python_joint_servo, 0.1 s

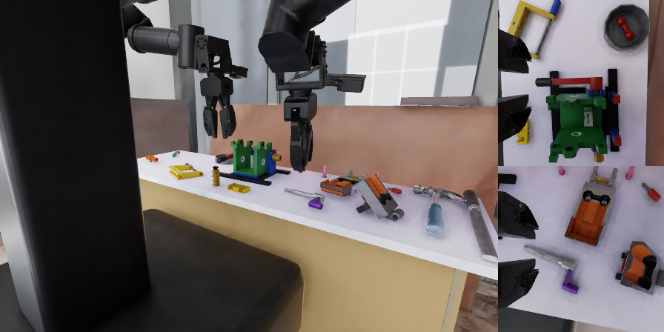R joints 2 -54 65 -127 -130 -60 -48, 202 -223 84, 20 -1 -98, -97 -14 -20, 28. L joints -37 40 -84 -115 122 11 78, 218 52 133, 2 -4 -100, -1 -100 4, 30. Camera -368 -459 231, 80 55 -25, 57 -82 0
right.servo_j([0.032, -0.942, 1.127, -2.223, -2.263, -1.053, -0.844])
right.gripper.move(0.028)
left.servo_j([-0.647, 0.690, -1.472, -2.015, 2.129, 0.200, 1.362])
left.gripper.move(0.030)

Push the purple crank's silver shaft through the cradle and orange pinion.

right.servo_j([0.083, -0.893, 1.045, -2.205, -2.276, -1.100, -0.875])
left.servo_j([-0.648, 0.694, -1.472, -2.016, 2.131, 0.198, 1.365])
left.gripper.move(0.031)
